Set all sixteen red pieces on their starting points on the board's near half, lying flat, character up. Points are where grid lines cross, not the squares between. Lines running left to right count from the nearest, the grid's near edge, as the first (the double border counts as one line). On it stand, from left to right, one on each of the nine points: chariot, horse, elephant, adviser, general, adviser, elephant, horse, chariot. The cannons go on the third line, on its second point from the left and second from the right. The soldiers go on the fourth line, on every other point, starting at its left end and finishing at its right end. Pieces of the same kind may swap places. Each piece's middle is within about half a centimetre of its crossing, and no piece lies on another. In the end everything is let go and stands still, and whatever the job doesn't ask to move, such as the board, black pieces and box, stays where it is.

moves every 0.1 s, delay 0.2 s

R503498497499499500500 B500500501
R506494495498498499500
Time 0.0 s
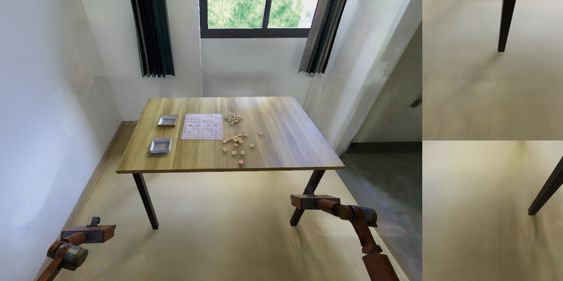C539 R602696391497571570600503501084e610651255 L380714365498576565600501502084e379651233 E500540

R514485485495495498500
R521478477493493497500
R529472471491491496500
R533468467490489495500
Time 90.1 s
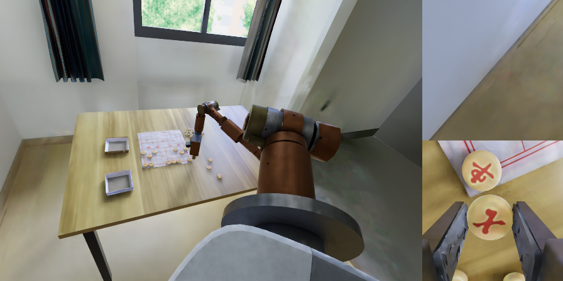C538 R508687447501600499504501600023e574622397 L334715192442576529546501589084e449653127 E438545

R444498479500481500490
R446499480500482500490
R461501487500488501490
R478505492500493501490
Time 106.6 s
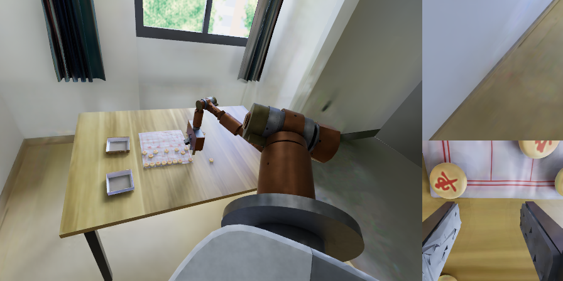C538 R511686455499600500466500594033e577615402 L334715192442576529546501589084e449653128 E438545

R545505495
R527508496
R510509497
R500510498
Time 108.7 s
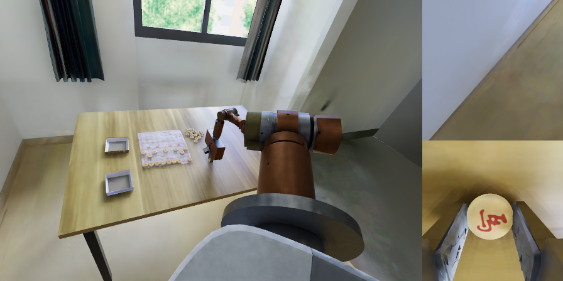C538 R534694452499600500466500594022e596612395 L334715192442576529546501589084e449653127 E438545

R484486497
R465491493
R448496489
R441497488
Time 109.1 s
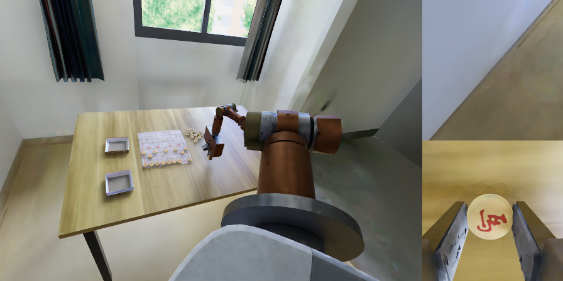C538 R530688450500600500467500594022e594611396 L334715192442576529546501589084e449653128 E438545

R441497488
R457501492
R474505495
R486507498
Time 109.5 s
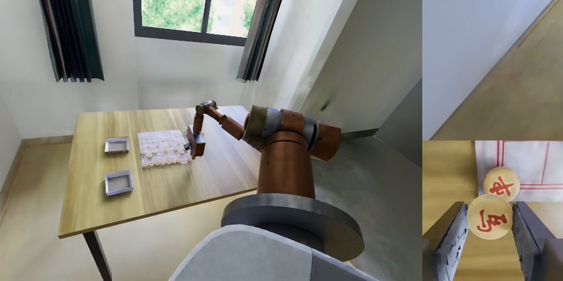C538 R506686445499600500466500594022e579618400 L334715191442576529546501589084e449653127 E438545

R492507499
R497505499
R498503500
hold
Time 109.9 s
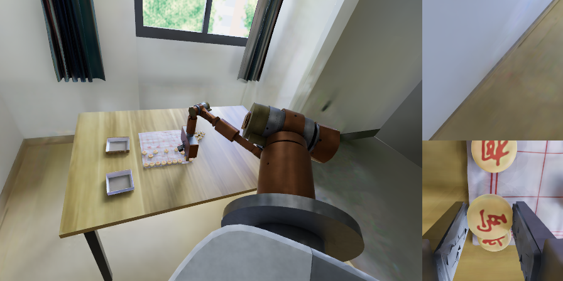C538 R501689444499600500466500594022e573620400 L334715192442576529546501589084e449653127 E438545

hold
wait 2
R499503500
R497507501
R497508501
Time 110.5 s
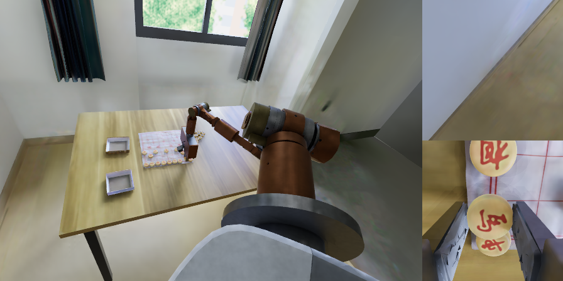C538 R501690444499600500466500594022e572621399 L334715192442576529546501589084e449653127 E438545

R499508501
R500505500500500500514
R500502500500500500510
hold
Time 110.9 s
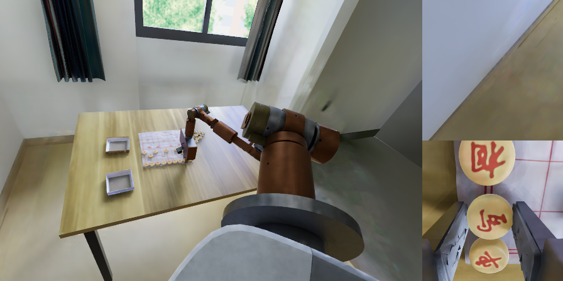C538 R500693444499600500466500594027e571622399 L334715192442576529546501589084e449653127 E438545

hold
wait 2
R500490500
R500481500
R503484500500500500540
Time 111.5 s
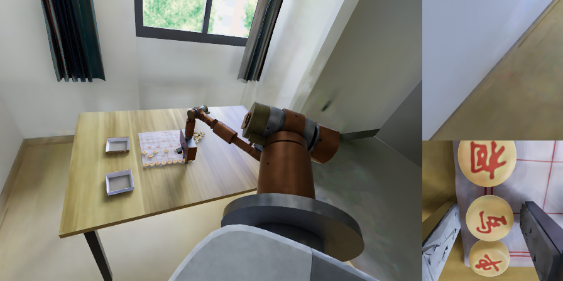C538 R500693444500600500466500594032e571622399 L334715192442576529546501589084e449653127 E438545

R508492500500500500540
R521486501500500500531
R533478501500500500512
R543473501
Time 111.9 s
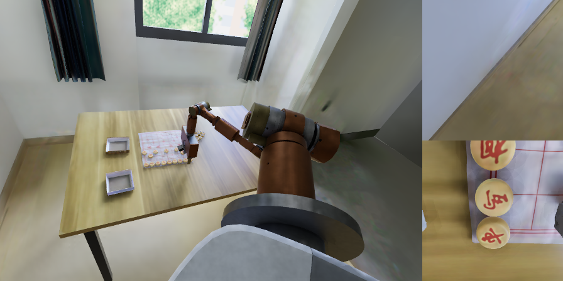C538 R502688444499600500466500594076e575619400 L334715191442576529546501589084e449653127 E438545

R549469500
R547472500
R540475500
R527485500
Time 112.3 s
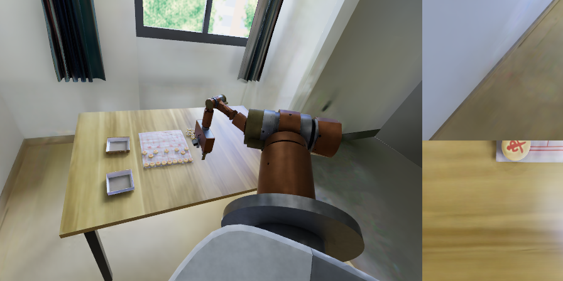C538 R520676445499600500467500594083e590611399 L334715192442576529546501589084e448653128 E438545

R515492499
R506496500
hold
hold
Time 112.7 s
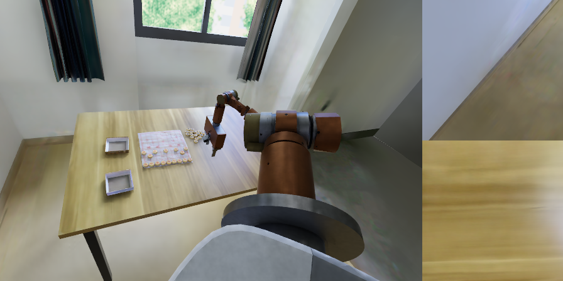C538 R530669445500600500467500594083e599605398 L334715192442576529546501589084e449653128 E438545

hold
hold
hold
hold
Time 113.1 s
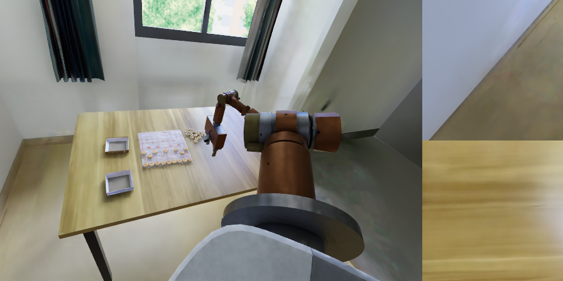C538 R530669445500600500467500594083e600604398 L334715192442576529546501589084e449653128 E438545

hold
hold
hold
hold
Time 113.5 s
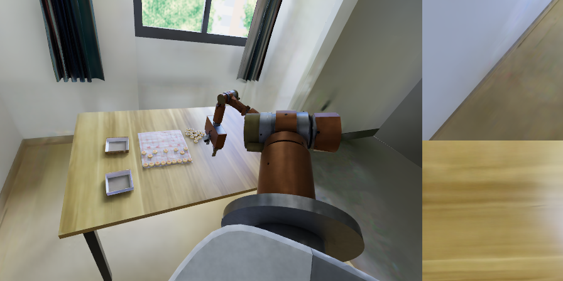C538 R530669445500600500467500594083e600604398 L334715192442576529546501589084e449653128 E438545

hold
hold
hold
hold
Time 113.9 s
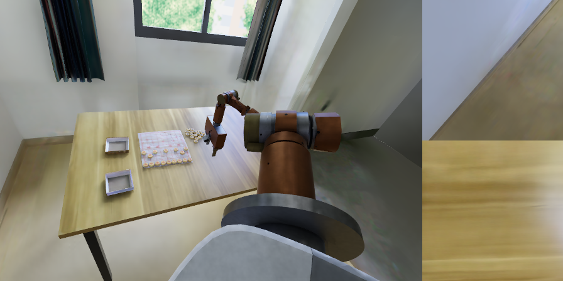C538 R530669445500600500467500594083e600604398 L334715192442576529546501589084e449653128 E438545

done
